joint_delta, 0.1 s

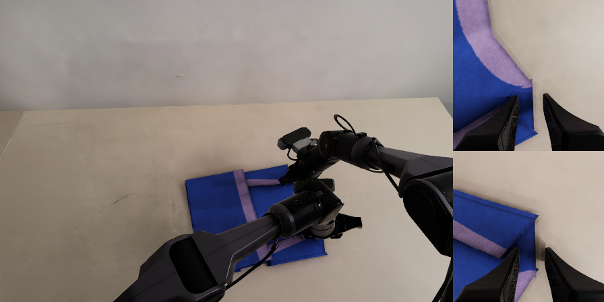R joints 5 121 -75 10 33 -23, 433 -185 17, 25 15 -96, 46 -89 -1, 29. L joints -64 148 -132 -2 59 -53, 272 -213 21, 12 -30 -95, -13 -95 28, 29. Camera 9 28 704, 60 -3 -80, -5 -100 0

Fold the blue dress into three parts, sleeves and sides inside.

R499499506499496499501 L501502501501493506501
